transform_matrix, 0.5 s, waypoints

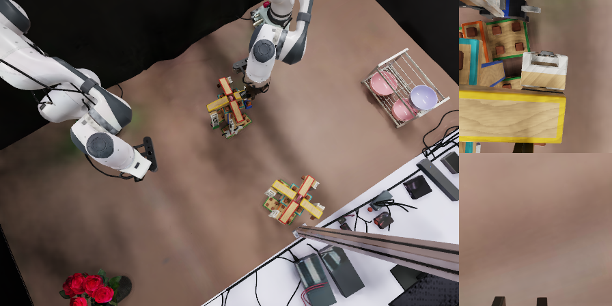R 391 -433 312, 0 -1 -100, 96 -28 0, 23. L 352 113 262, -3 0 -100, 9 100 0, 1. Camera 724 -233 1329, -19 12 -97, 53 85 0
right matrix: 0.283 0.959 0.002 0.391 0.959 -0.283 -0.005 -0.433 -0.004 0.003 -1.000 0.312; gripper: 0.023
left matrix: -0.995 0.091 -0.035 0.352 0.091 0.996 -0.002 0.113 0.034 -0.005 -0.999 0.262; gripper: 0.001

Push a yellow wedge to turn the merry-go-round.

right matrix: 0.283 0.959 0.000 0.391 0.959 -0.283 -0.005 -0.433 -0.004 0.002 -1.000 0.312
left matrix: -0.993 -0.117 0.003 0.338 -0.117 0.993 0.003 0.123 -0.003 0.002 -1.000 0.260
